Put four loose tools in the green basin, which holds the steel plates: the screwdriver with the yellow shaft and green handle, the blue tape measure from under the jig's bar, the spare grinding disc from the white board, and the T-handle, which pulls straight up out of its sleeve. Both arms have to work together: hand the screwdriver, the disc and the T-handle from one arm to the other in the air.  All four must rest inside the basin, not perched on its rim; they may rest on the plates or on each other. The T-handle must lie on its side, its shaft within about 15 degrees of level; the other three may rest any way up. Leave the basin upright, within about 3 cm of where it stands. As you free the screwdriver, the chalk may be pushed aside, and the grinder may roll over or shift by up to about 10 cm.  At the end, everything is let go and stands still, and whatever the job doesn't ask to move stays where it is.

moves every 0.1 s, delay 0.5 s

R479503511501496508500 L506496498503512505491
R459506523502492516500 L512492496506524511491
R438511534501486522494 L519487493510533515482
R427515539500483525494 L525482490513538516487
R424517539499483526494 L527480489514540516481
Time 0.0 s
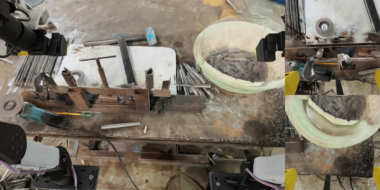C555 R589603355506589545600496493094 L422602367505588547600499492094

R424516538498484526500 L527481490515541516487
R425516536497485525500 L528486491514541516482
R425517534496486524500 L529489491514541516488
R425518529493488522495 L530492491514542516488
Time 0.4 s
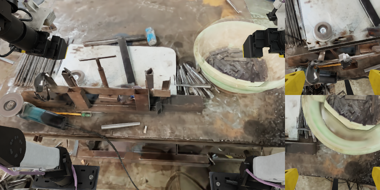C555 R578606361491589545600508504090 L426601367507586550596509472076

R425518524491489520495 L530495491515542516494
R425520518488490517500 L529500490514540515492
R425520514487492515500 L528504489514538514494
R425522508484493511500 L525504491512533511493
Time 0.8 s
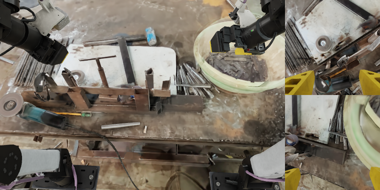C555 R555613373464586536593530520086 L435595364514581557576529441053

R425525504481494508500 L522503492510528509500
R430527500480496505500 L518499495508521505500
R435531495479497502500 L514499496506516503500
R445531486479499497500 L510498497504510501500
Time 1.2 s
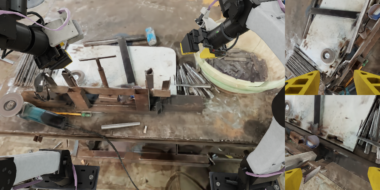C555 R532623380447582520584548527081 L444596360523578558542546422040

R450530482479500494500 L508497497503507499500
R457528477481500492500 L507496496502505498500
R462527477483500490500 L506497496502504498500
R473522480486500491500 L506497496501503498500
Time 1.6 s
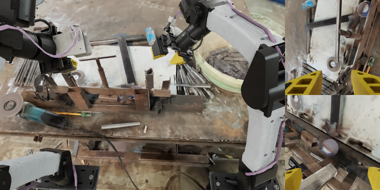C555 R509634383441581502579556525081 L450598358530577557516555418035

R482517485489501492500 L506497496501503498500
R494511488492501494500 L505497497501503498500
R500506492494502495500 L503498498
R502504493496501496500 L502499499
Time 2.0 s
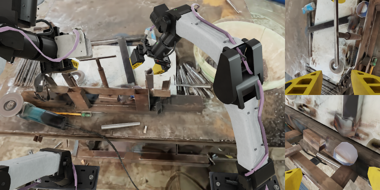C555 R491644380445583487580556518081 L451598358531576557511557418035

R501503494497501497500
R501504494497500498500
R501504494497500498500
R500504494497500498500
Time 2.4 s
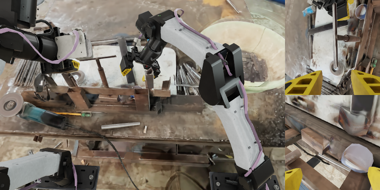C555 R484649377449584481583554515081 L452597357533575557510557419035

R500503495497500498500
R500503497
R500502499
hold
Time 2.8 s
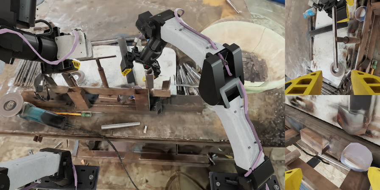C555 R484649377450584480584553514081 L453597356535575557510557419035

R500498502
R500498502
R500499502
hold
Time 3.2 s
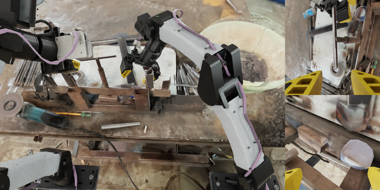C555 R484650375452585478585552512081 L453597356535575557510557419035

hold
hold
R506508498500501493500 L503506510501499500494
R511515495500501485500 L507513519503498499494
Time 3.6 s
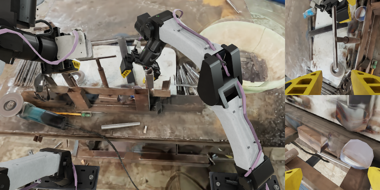C555 R484649375452585478585552512081 L453597356535575557510557419035

R512519492500501481500 L510521523502498500492
R511520489499501480500 L511524524501498500494
R510519488499501480500 L509518522501498500494
R511518489499501481500 L506515519
R509517491499501483495 L503507513
R507517491499501484495 L501502508
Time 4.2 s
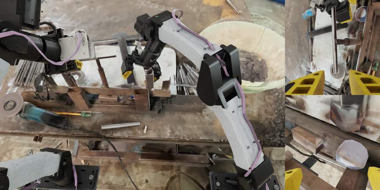C555 R486652376457588479588546512081 L454601358535575556509557419029

R503517492499501488500 L500499506
R501517492499501491500 L499500504
R501515492499501494500 L499501503
R501515494499501495500 L499501502
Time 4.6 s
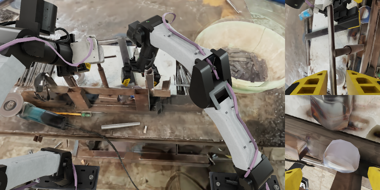C555 R487658373474594479595529512080 L457608363536575556508557418022

R501514495499500496489 L499501502
R500510497499500498489 L500501502
R500509497499500498494
R501508496
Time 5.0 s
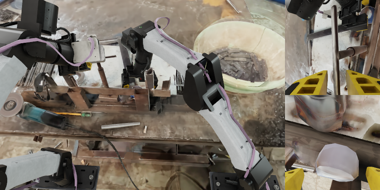C555 R487663371483596479597520512077 L457607364536574557509558419022

R501507496499500498473 L500499500500500500478
R501506496499500498474 L500499500500500500478
R501505496499500498482 L500499500500500500493
R501505496499500498483 L500499500500500500494
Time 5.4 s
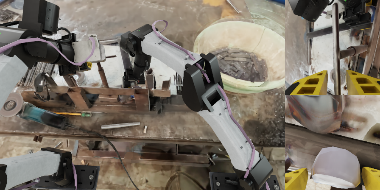C555 R487665370485597478598518512066 L457608365534574557510558419022

R501505496499500499483 L500499500500500500494
R501505496
R501505496
R498494498499498510490 L499486496498500500494
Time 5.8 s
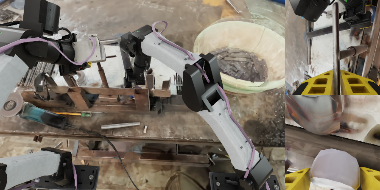C555 R487666370486597478598517512058 L457608365534575557510557419007

R495483500500496521490 L498472492495500501494
R500471511502495528490 L499455492496500500494
R500500500500500500490 L500500500500500500494
R500500500500500500490 L500500500
R496501502501501496490 L500508501
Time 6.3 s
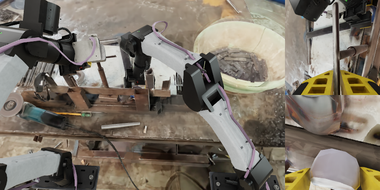C555 R487666370485597479598518512058 L457608365534575557510557419007

R496500497 L500490502
L500490499503500499493
L500493499
L500493499
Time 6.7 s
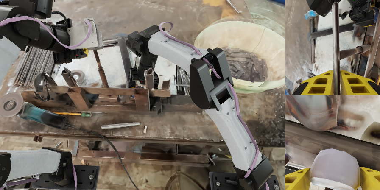C555 R489665370479595477597524511058 L457601365534576556510556418007

L500493499
L500493499
L500493499
L500494499
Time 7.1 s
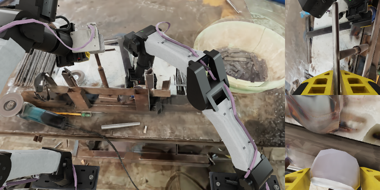C555 R488666370481596478597522511058 L457602366533577554510554417007

L500495499
L500497500
hold
hold
hold
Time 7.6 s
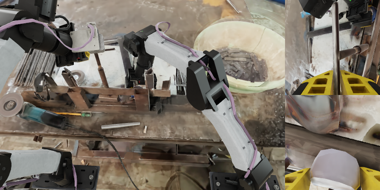C555 R488666370481596478597521511058 L457602366533577555510555417007

hold
hold
hold
hold
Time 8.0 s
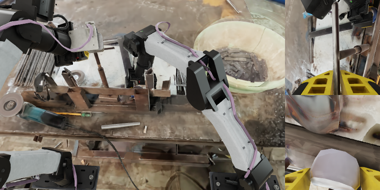C555 R488666370481596478597521511058 L457600365533576556510556418007

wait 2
R497494505499498505490 L501490497499501500493
R494488510498497511490 L501480493497501501493
R495478517500496517490 L502466496498500499493
R501468523503496522490 L502460498499498498493
R514456527508496523490 L512464506500497492493
R521446530513496525490 L522471509500496488493
R534431529520498523490 L539487514498496483493
R542418532526500523490 L551495519497496478493
R549418535528507519490 L558498525498494475493
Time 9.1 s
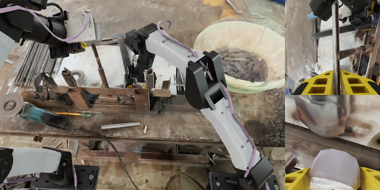C555 R487665373475593475595529512058 L457590366534574558511558420007

R554426539528512515490 L559499529498492473494
R559443540523521509490 L558501529497490473493
R562455540519528504490 L555502528497488473493
R566464541516536500490 L552505525495486473493
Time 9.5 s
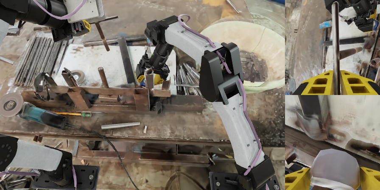C555 R498658381460589479590542511058 L465579368541567562519560422007

R570466542515541498490 L550507522494484473493
R572465543515545497490 L548510520492482474493
R574463545515547496490 L547512518491481474494
R573467544513547497490 L545515516490481474493
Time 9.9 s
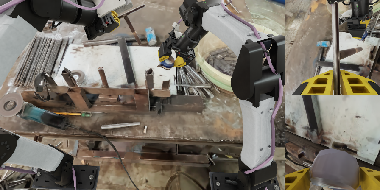C555 R520642391450587503587549503058 L483580374555557561535550421007

R573471543512547498490 L544517514489480474493
R574479541510547500490 L543517513488480474493
R574487541509547502490 L543516513488480473493
R574500541507546503490 L542517513488480473493
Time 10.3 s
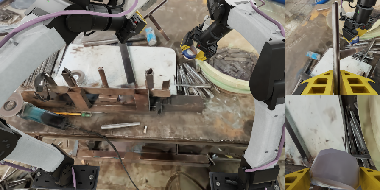C555 R543640402461589525584545470058 L499584377562549562553533422007

R574513538504545504490 L542518512488480474493
R569518536503541504490 L542519511488481475493
R565517535504537503490 L542520510489481476493
R552515533504527501490 L537519509490483480493
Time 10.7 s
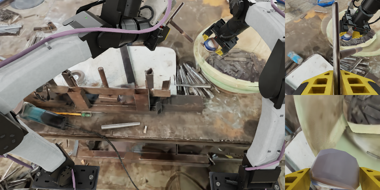C555 R566639410479590539563543435058 L513591378563544564567509427007

R540516531504520500490 L532516508492485483493
R528518527503513499490 L522508508496488486493
R521522522501509498490 L516498508499490488493
R514515519501505498490 L508490509502492491493
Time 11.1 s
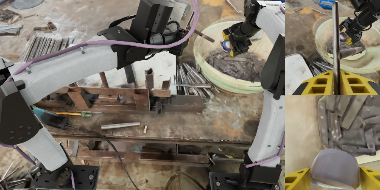C555 R589651418492592539528540412058 L527599379564540566576483437007

R512507517502504497490 L504488508503493494493
R510493513504503497490 L501490508503494496494
R508484510505502496490 L500493507503495497494
R507485507505502496490 L500496506503495498493
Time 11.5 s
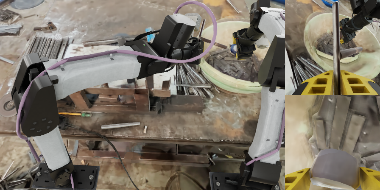C555 R601663424497593536508536407058 L537609378562540567578467447007

R507485508505501496490 L500496506503495499494
R508485509506501496490 L500498505502496499493
R508485509506501496490 L500498503
R506485509506501496490 L500498502
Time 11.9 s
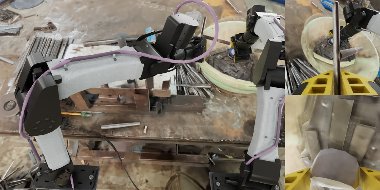C555 R602671427497594533506533406058 L539608379563537569578463449007

R505486508505501497490 L500498500
R504486507505501498490
R502487505504501499490
R501488504503500499490
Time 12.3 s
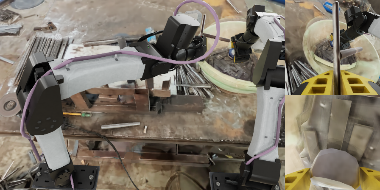C555 R602671427497595532506532406058 L539607380561535571579463451007

R500489502
R500489501
R500491501
R500492500
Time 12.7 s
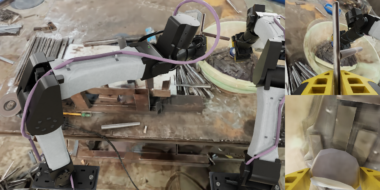C555 R603670428500594535506534406058 L539607380560534573579463452007

R500494500
R499498499
hold
R499503498
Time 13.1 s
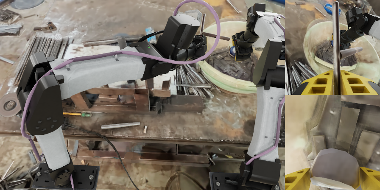C555 R604669429501593536506536407058 L539607380560534572579463452007

R500503498
R500503498
R499503498
R499503499
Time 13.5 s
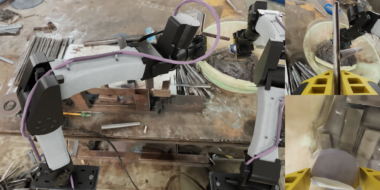C555 R604666429501593538506537407058 L539607380560534572579463452007

R499503499
R500502499
R500503499499500501519
R500503499499500501519
R499502500500500501514
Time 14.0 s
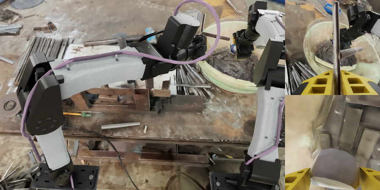C555 R604667429501593537506537407058 L539607380560534572579463452007

R499503499
R499504499
R499504499
R498482494504500501500
R498461489509501502500
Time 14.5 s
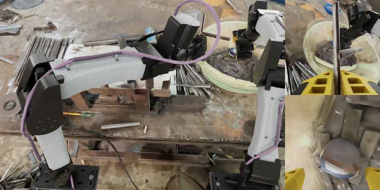C555 R604666429501593537506537407075 L539607380560534572579463452007

R494439477513501502500
R492423473516501502500
R485426464514500503491
R478437458511499504491
R473451451506498505489
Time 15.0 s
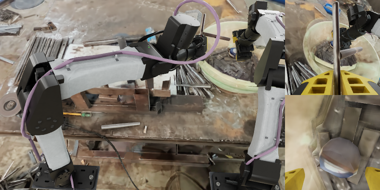C555 R603665428500593537506537407075 L539607380560534572579462452007

R470458447503498506493
R470457447503499506490
R468457445502499506493
R467460446501502506490
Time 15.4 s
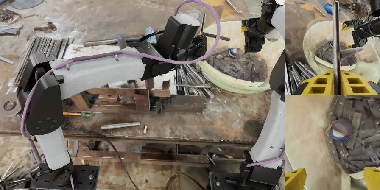C555 R600640416499586551504551414069 L539607380560534572579463452007

R467464448500505507493
R460473455498509507491
R455480461497512508494
R447493473494511507494
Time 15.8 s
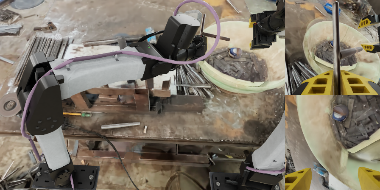C555 R593620399496581559502559419055 L539607380560534572579463452007

R445501483493510506500
R457506493494508503500
R471506498495507501500
R490507502496507500500
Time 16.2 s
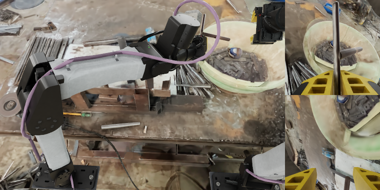C555 R581602383493575566496566425043 L539607380560534572579463452007

R499508505496506499500
R501510506496504498500
R501510506496503497500
R500509507497502497500
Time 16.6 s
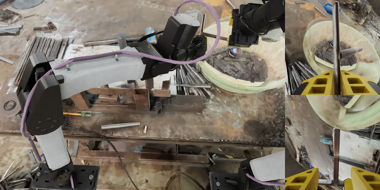C555 R561599375489576564490563423039 L539607380560534572579463452007

R499509507497501497500
R499509506497500498500
R500505503
hold
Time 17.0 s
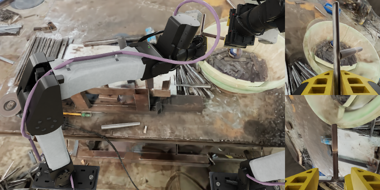C555 R560599374491576564485562423039 L539607380560534572579463452007

hold
hold
hold
hold
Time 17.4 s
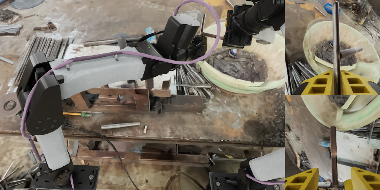C555 R560601376493578562485560422039 L539607380560534572579463452007

R499506509502500500494
R497512518503500500494
R496521523502500500491
R496529525501500499494
R497527521500500499495
R498522517
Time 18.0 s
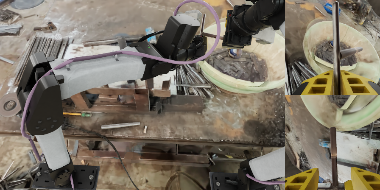C555 R560601376493579562485560422038 L539607380560534572579463452007

R499511512
R499507508
R500505506501499500473
R500506504500499500473
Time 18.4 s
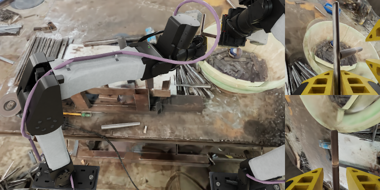C555 R559607381493578562485560422027 L539607380560534572579463452007

R501506504500500499491
R501506504500500499491
R501506504500500499491
R501505504
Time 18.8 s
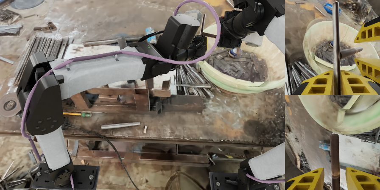C555 R559609383493578562485561422017 L539607380560534572579462452007

R502504503
R502503503 L501498500
R502503503 L502498500
R502502502 L502498500
R502502502 L502497499
